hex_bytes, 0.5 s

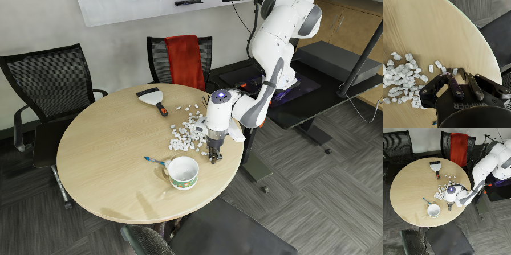R 101 763 591, 0 100 0, 27 0 -96, 31. Camera 776, 1 69 72, 100 -1 0

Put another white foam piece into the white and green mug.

7FD7FC7FD800800800AD0
